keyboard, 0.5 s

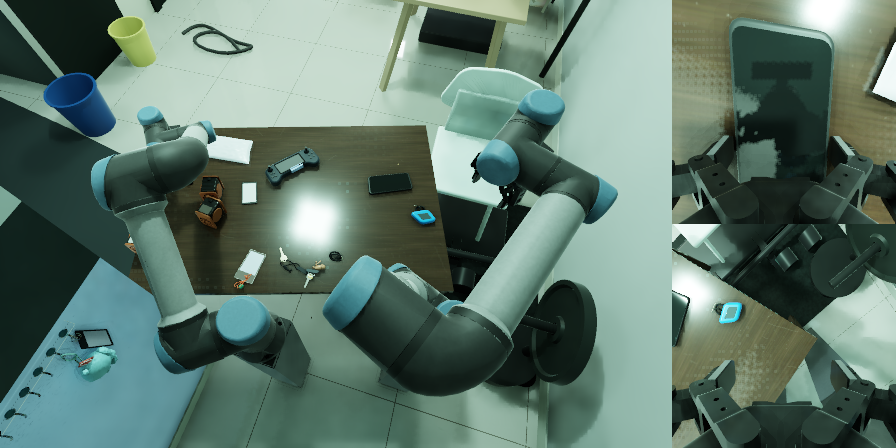R 384 773 504, 2 100 0, 53 -1 -85, 85. L -630 1162 882, 0 100 0, 98 0 17, 85. Camera 1172, -1 88 47, 100 1 0

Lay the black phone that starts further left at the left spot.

L> r10 x27
